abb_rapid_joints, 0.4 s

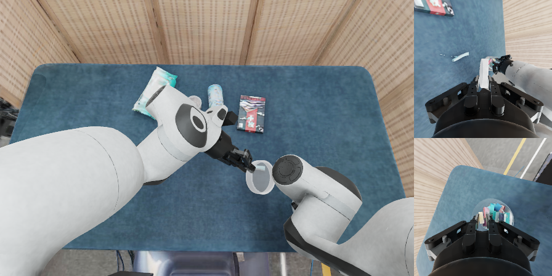R joints -55 6 48 -156 -68 139 159, 350 -368 59, -5 -54 -84, -50 74 -45, 19. L joints -20 14 -8 -128 -65 126 -4, 416 -130 161, -26 -71 -65, -22 -61 76, 21. Camera 217 -28 848, 38 2 -93, 7 -100 1
T_ROB_R: MoveAbsJ [-55.3,6.2,47.8,-155.9,-67.6,138.8,159.0], vmax, fine, tool0;
T_ROB_R: g_MoveTo 19.3;
T_ROB_L: MoveAbsJ [-20.4,14.3,-7.7,-127.7,-65.1,126.1,-4.1], vmax, fine, tool0;
T_ROB_L: g_MoveTo 21.4;

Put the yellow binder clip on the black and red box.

T_ROB_R: MoveAbsJ [-55.3,6.3,48.0,-155.8,-67.6,138.6,159.1], vmax, fine, tool0;
T_ROB_R: g_MoveTo 0.1;
T_ROB_L: g_MoveTo 0.0;
